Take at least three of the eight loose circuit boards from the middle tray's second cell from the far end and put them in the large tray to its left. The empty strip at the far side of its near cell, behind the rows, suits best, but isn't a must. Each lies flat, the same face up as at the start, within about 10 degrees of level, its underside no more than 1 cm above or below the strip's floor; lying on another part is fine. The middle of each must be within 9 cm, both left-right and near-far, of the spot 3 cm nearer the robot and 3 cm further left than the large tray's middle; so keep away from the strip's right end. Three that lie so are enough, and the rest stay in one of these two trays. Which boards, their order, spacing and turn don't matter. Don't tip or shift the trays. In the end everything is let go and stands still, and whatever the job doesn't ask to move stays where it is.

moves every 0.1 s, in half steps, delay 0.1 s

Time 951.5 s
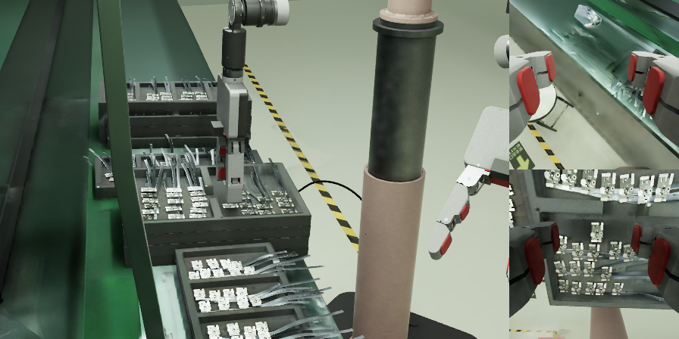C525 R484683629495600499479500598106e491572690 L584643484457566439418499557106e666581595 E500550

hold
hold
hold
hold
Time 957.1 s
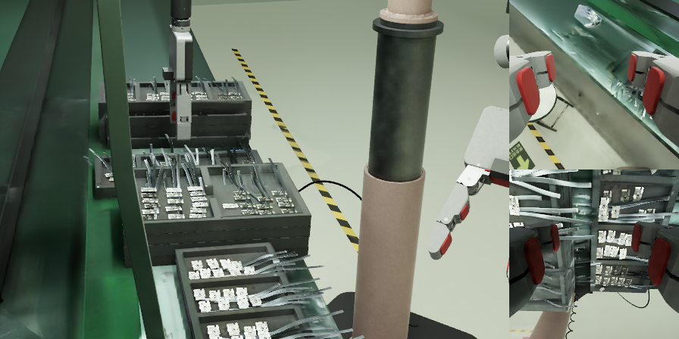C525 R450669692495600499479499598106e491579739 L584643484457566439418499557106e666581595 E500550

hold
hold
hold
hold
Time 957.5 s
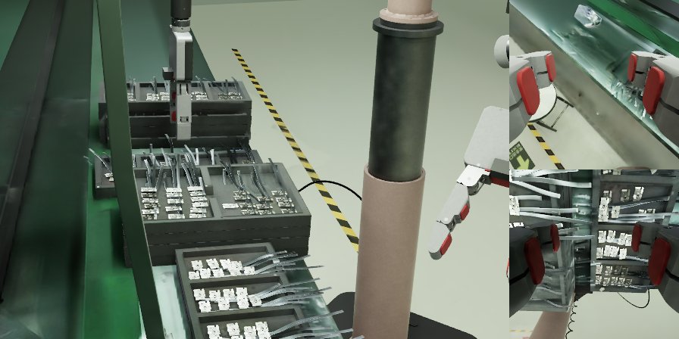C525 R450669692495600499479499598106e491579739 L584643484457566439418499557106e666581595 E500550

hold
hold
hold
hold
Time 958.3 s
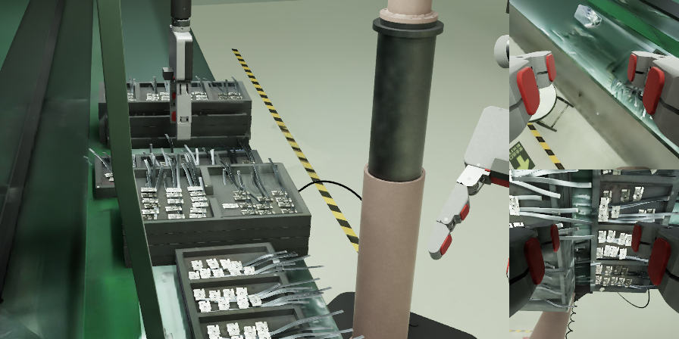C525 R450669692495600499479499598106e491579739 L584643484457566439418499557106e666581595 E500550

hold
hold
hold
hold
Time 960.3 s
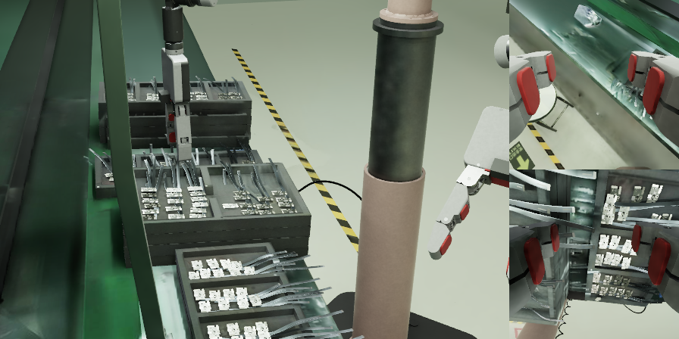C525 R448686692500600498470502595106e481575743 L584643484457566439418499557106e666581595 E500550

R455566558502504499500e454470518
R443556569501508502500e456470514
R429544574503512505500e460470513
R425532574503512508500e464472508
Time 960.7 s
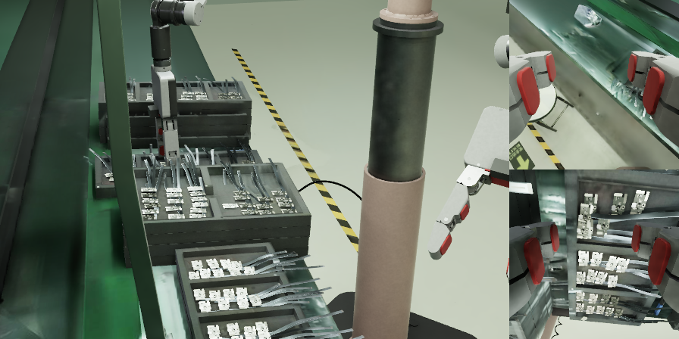C525 R438699703501600498474502597106e472569746 L584643484457566439418499557106e666581595 E500550

R428520567501510509500e471476508
R440512554502508506500e479482505
R462504533501506504500e486490500
R485500510e495496503
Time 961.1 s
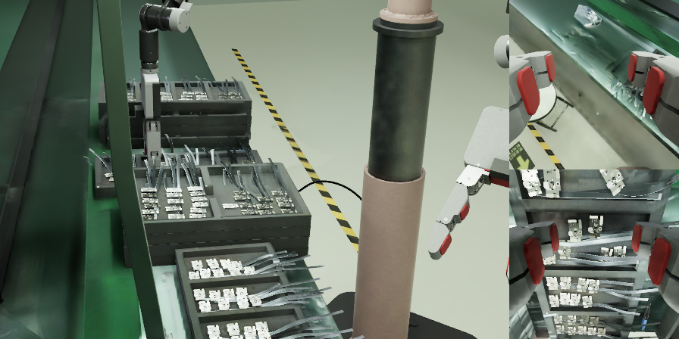C525 R425704716496600500481500598106e466565747 L584643484457566439418499557106e666581595 E500550

R498500504
hold
hold
hold
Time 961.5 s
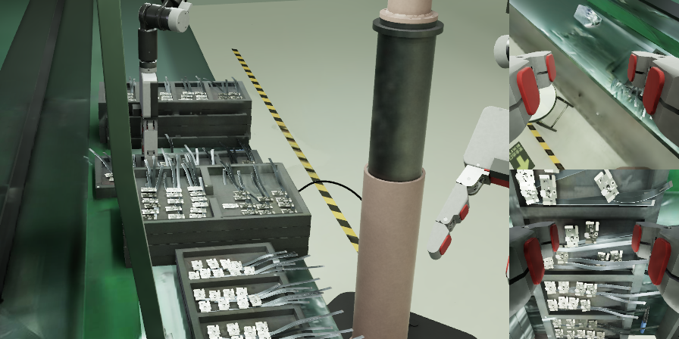C525 R424704716495600499481500598106e466564748 L584643484457566439418499557106e666581595 E500550

hold
hold
hold
hold
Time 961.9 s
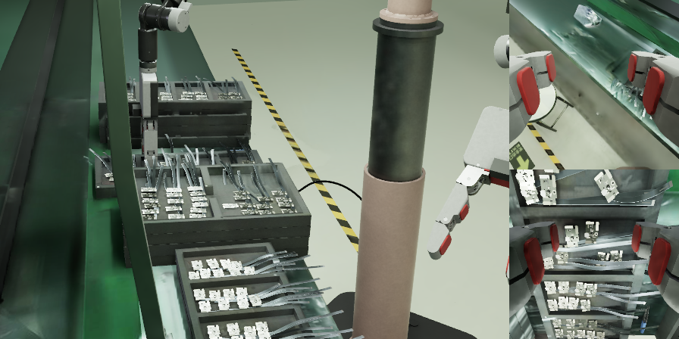C525 R424704716495600499481500598106e466564748 L584643484457566439418499557106e666581595 E500550

hold
hold
hold
hold
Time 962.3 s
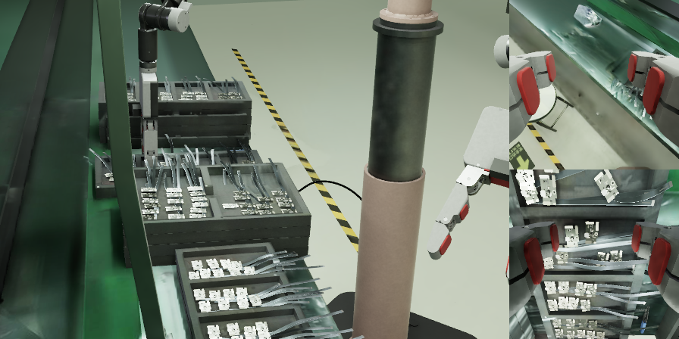C525 R424704716495600499481500598106e466564748 L584643484457566439418499557106e666581595 E500550

hold
hold
hold
hold
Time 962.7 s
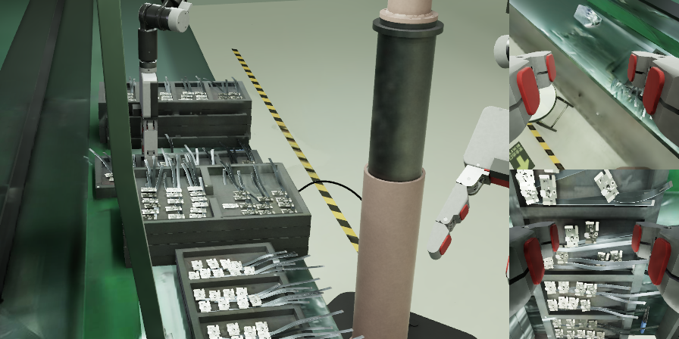C525 R424704716495600499481500598106e466564748 L584643484457566439418499557106e666581595 E500550

hold
hold
hold
hold
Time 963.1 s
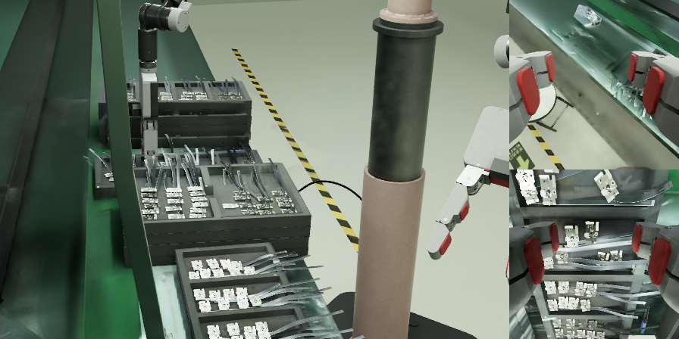C525 R424704716495600499481500598106e466564748 L584643484457566439418499557106e666581595 E500550

hold
hold
hold
hold
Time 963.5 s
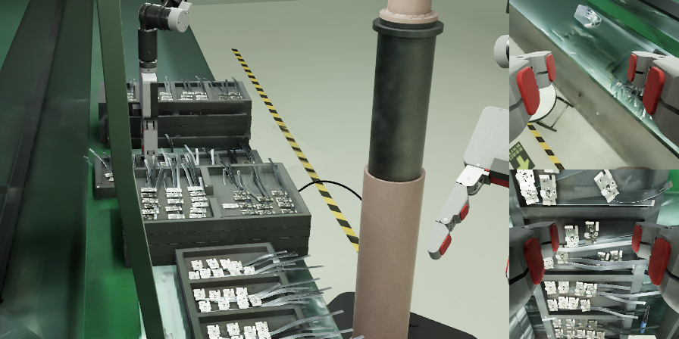C525 R424704716495600499481500598106e466564748 L584643484457566439418499557106e666581595 E500550

hold
hold
hold
hold
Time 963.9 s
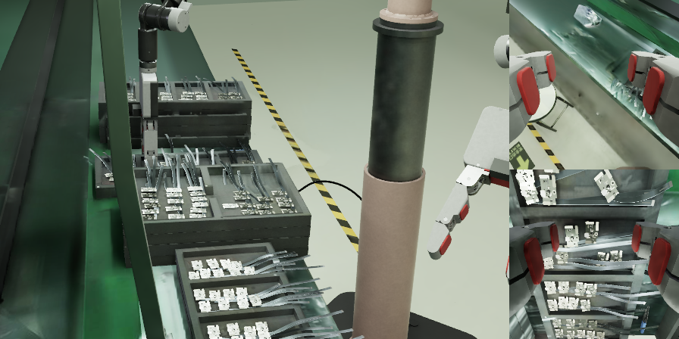C525 R424704716495600499481500598106e466564748 L584643484457566439418499557106e666581595 E500550

hold
hold
hold
hold
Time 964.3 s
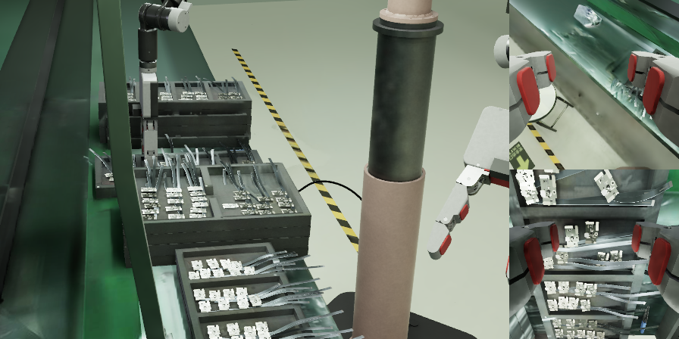C525 R424704716495600499481500598106e466564748 L584643484457566439418499557106e666581595 E500550

hold
hold
hold
hold
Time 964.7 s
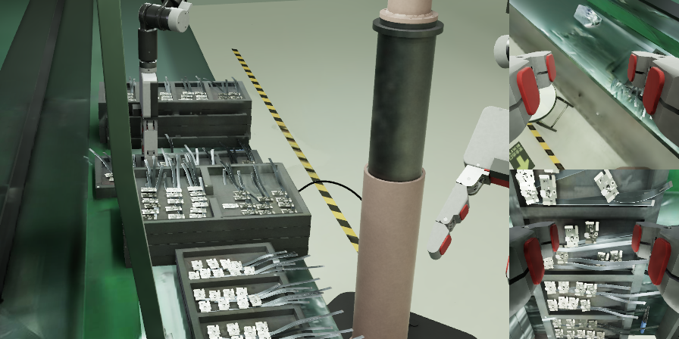C525 R424704716495600499481500598106e466564748 L584643484457566439418499557106e666581595 E500550

hold
hold
hold
hold
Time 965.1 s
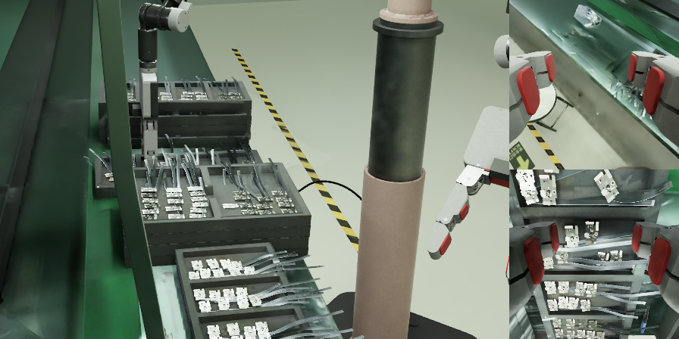C525 R424704716495600499481500598106e466564748 L584643484457566439418499557106e666581595 E500550

hold
hold
hold
hold
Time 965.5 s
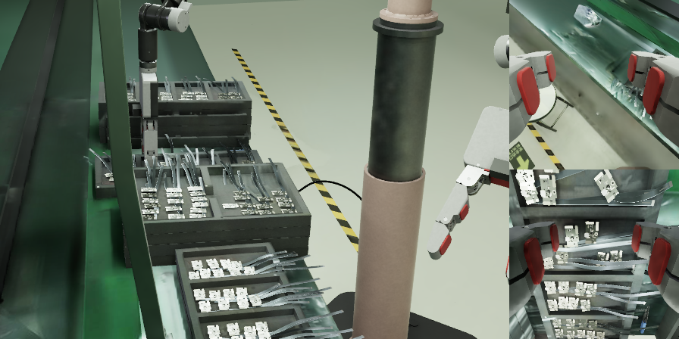C525 R424704716495600499481500598106e466564748 L584643484457566439418499557106e666581595 E500550

hold
hold
hold
R504502499501494502460
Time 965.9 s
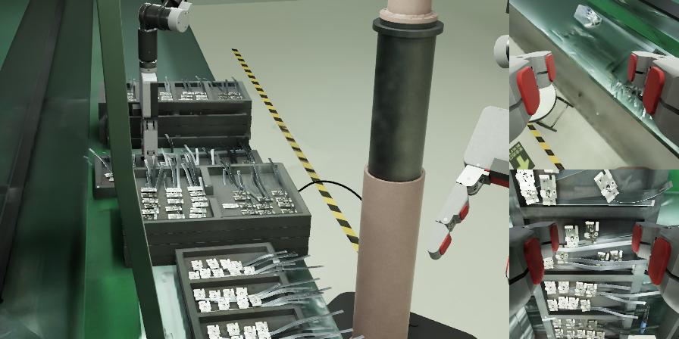C525 R424704716495600499481500598106e466564748 L584643484457566439418499557106e666581595 E500550

R506504498501490502460
R506506498501494502467
R502506499500498500467
R503508500500500500495
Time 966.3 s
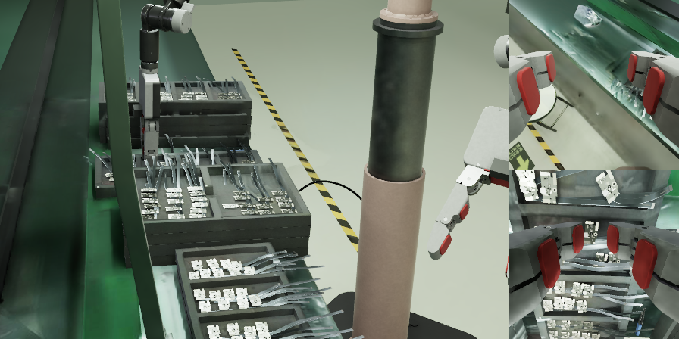C525 R424704716493600500477499597034e466564748 L584643484457566439418499557106e666581595 E500550

R500508500
R502510499
R500512500
R500514500
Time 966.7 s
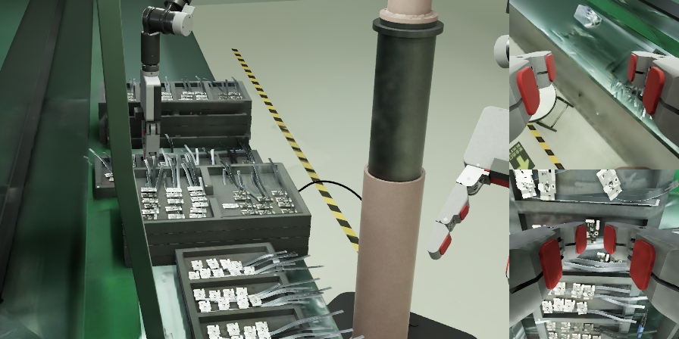C525 R424706717493600500477498597031e467565747 L584643484457566439418499557106e666581595 E500550

R500516500
R500516500
R500516497
R500512497
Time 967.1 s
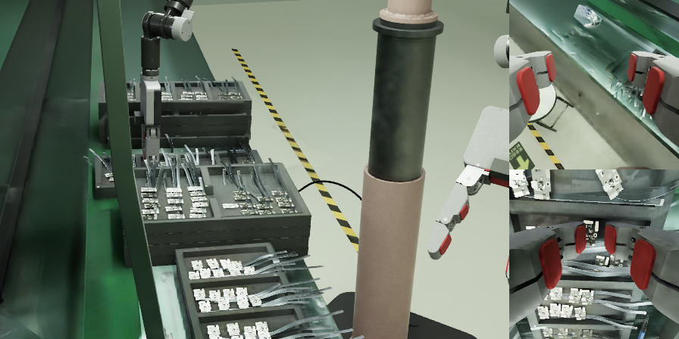C525 R424709717493600500477498597032e467566745 L584643484457566439418499557106e666581595 E500550

R502508499
R500506500
hold
R501504502500500500496
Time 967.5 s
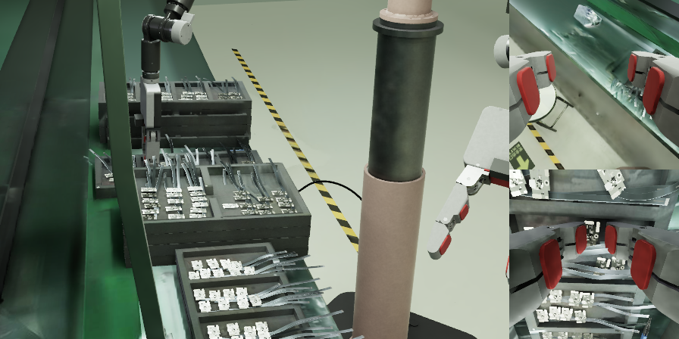C525 R424711717493600500477498597031e467567743 L584643484457566439418499557106e666581595 E500550

R501504502500500500495
hold
R500502500
hold
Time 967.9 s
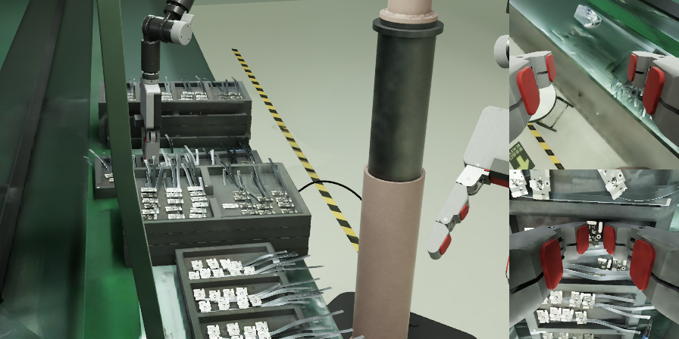C525 R424711716493600500477499597025e467567742 L584643484457566439418499557106e666581595 E500550

R502502499
R502502499500500500496
hold
R500502500500500500496
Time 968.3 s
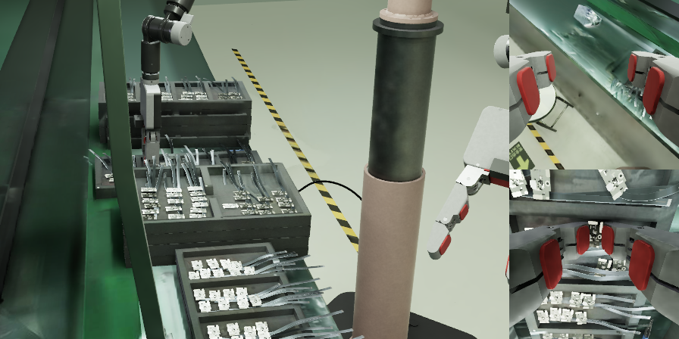C525 R424712716493600500477499597021e467567742 L584643484457566439418499557106e666581595 E500550

R500502500500500500495
hold
hold
hold
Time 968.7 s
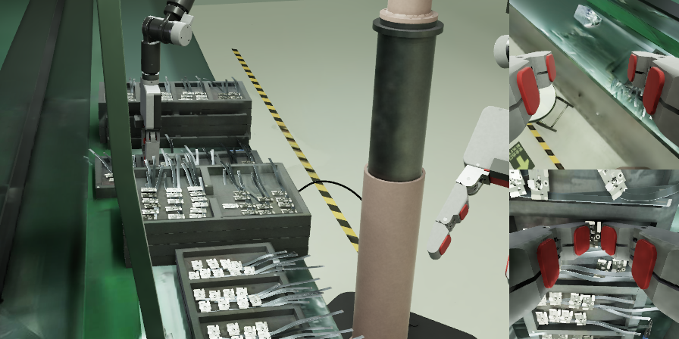C525 R424712716493600500477499597016e467567742 L584643484457566439418499557106e666581595 E500550

hold
hold
hold
hold
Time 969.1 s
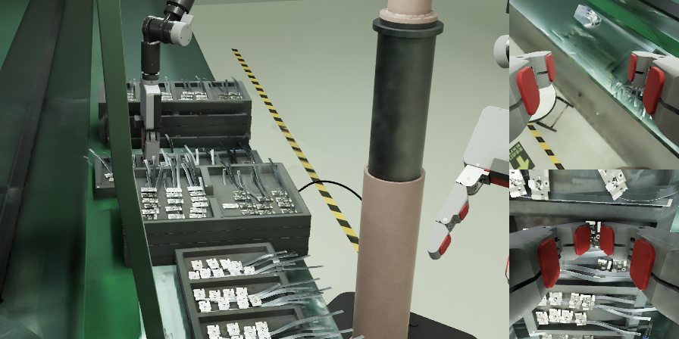C525 R424712716493600500477499597016e467567742 L584643484457566439418499557106e666581595 E500550

hold
hold
hold
hold
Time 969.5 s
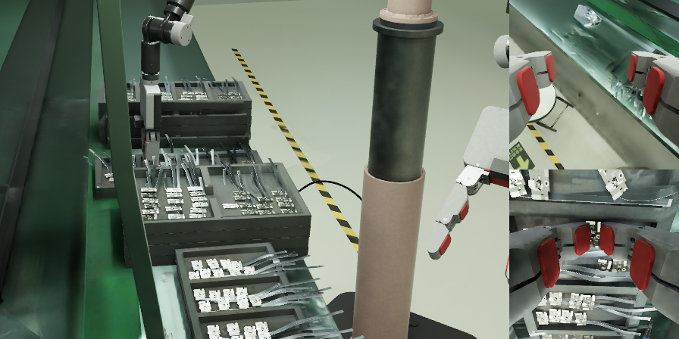C525 R424712716493600500477499597016e467567742 L584643484457566439418499557106e666581595 E500550

hold
hold
hold
hold
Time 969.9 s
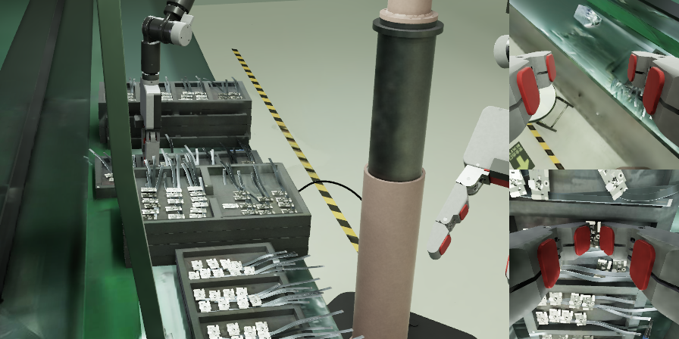C525 R424712716493600500477499597016e467567742 L584643484457566439418499557106e666581595 E500550

hold
hold
hold
hold
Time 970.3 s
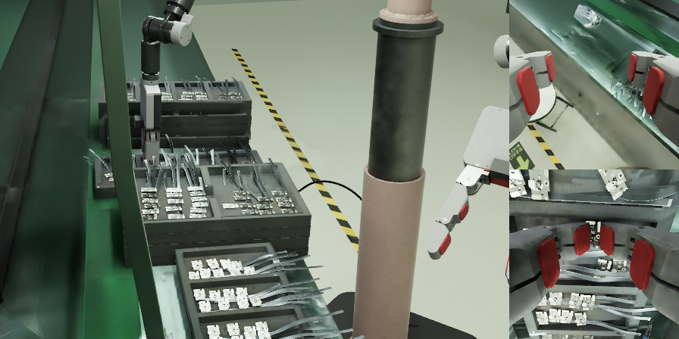C525 R424712716493600500477499597016e467567742 L584643484457566439418499557106e666581595 E500550

hold
hold
hold
hold
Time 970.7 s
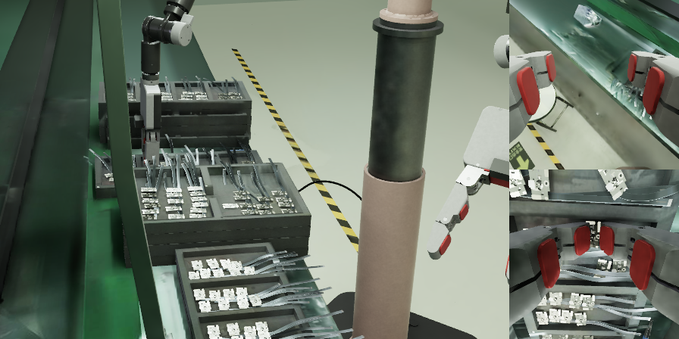C525 R424712716493600500477499597016e467567742 L584643484457566439418499557106e666581595 E500550

hold
hold
hold
hold
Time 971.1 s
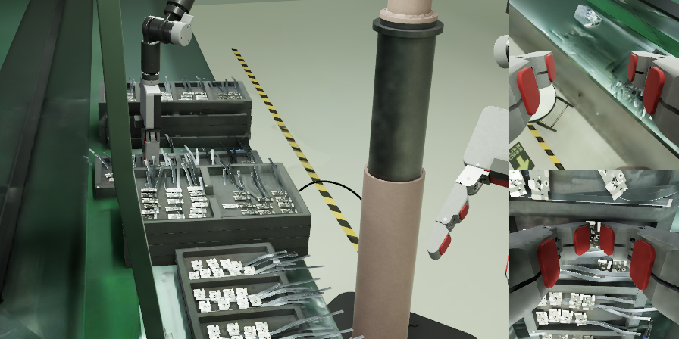C525 R424712716493600500477499597016e467567742 L584643484457566439418499557106e666581595 E500550

hold
hold
hold
hold
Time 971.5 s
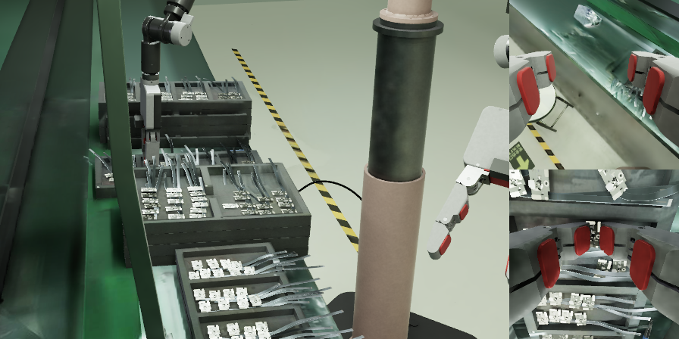C525 R424712716493600500477499597016e467567742 L584643484457566439418499557106e666581595 E500550

hold
hold
hold
hold
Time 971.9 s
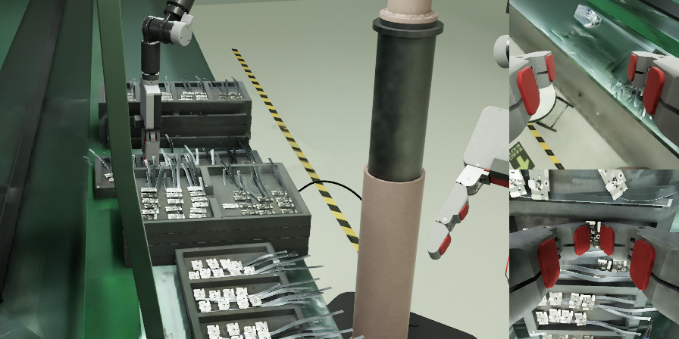C525 R424712716493600500477499597016e467567742 L584643484457566439418499557106e666581595 E500550

hold
hold
hold
hold
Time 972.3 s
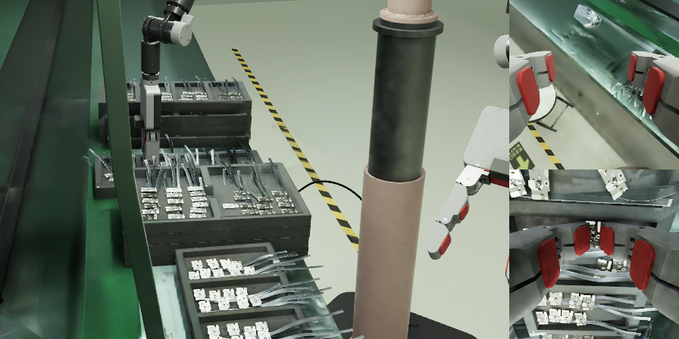C525 R424712716493600500477499597016e467567742 L584643484457566439418499557106e666581595 E500550

hold
hold
hold
R500498500
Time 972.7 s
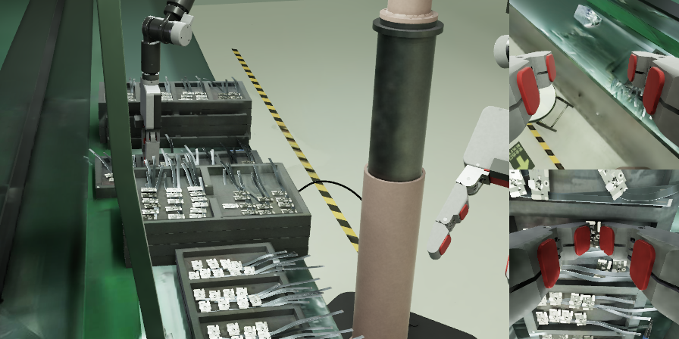C525 R424712716493600500477499597016e467567742 L584643484457566439418499557106e666581595 E500550

hold
hold
R500498500
R500494500
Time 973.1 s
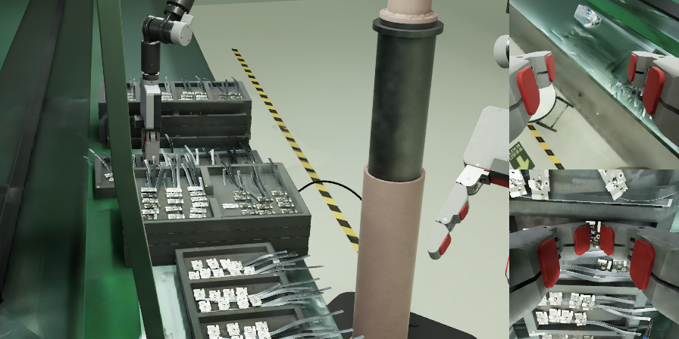C525 R424712716493600500477499597016e467567742 L584643484457566439418499557106e666581595 E500550

R500494500
R500488500
R500480500
R498476501
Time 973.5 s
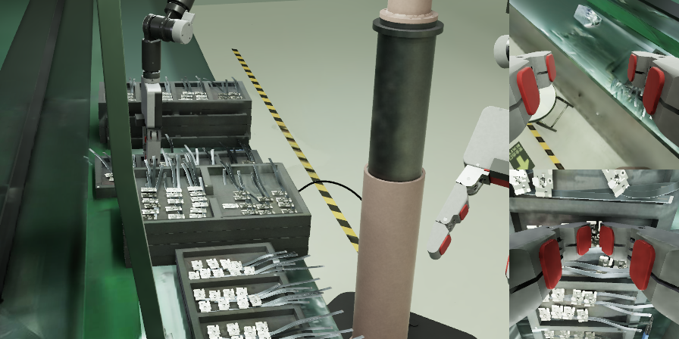C525 R425710716494600500477499597016e467567744 L584643484457566439418499557106e666581595 E500550

R498474501
R498476501
R500488503
hold
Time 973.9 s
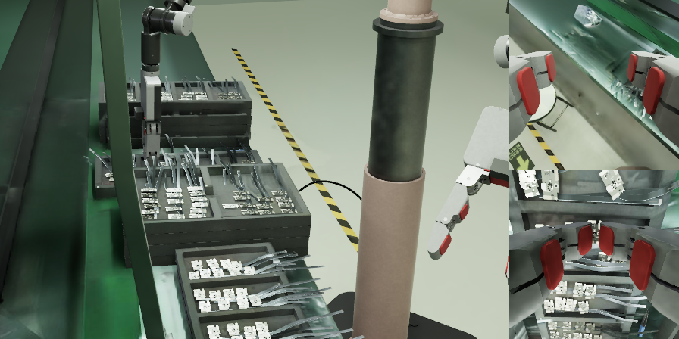C525 R425705716494600500477499597016e467565748 L584643484457566439418499557106e666581595 E500550

hold
hold
hold
hold
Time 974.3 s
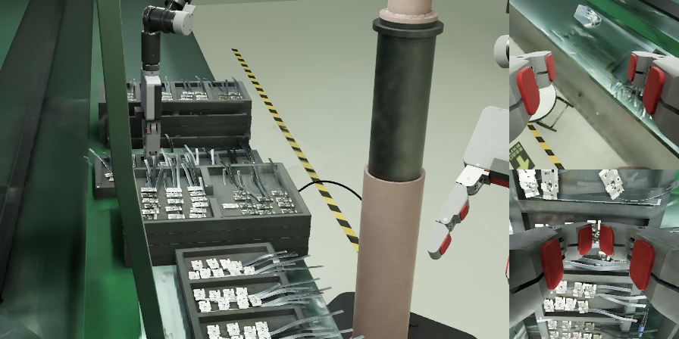C525 R425705716494600500477499597016e467565748 L584643484457566439418499557106e666581595 E500550

hold
hold
hold
hold
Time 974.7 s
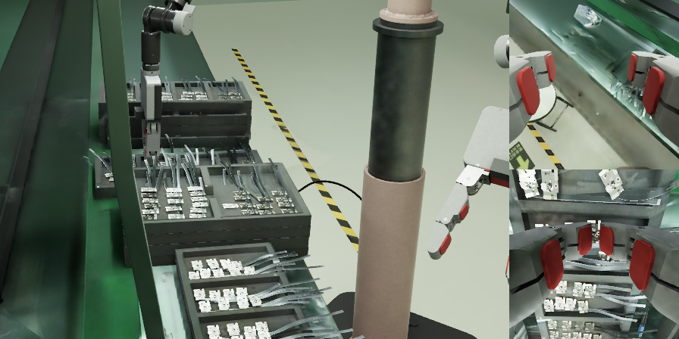C525 R425705716494600500477499597016e467565748 L584643484457566439418499557106e666581595 E500550

hold
hold
hold
hold
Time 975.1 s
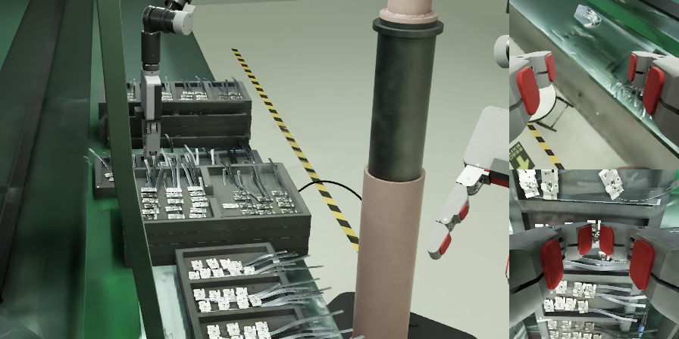C525 R425705716494600500477499597016e467565748 L584643484457566439418499557106e666581595 E500550

hold
hold
hold
hold
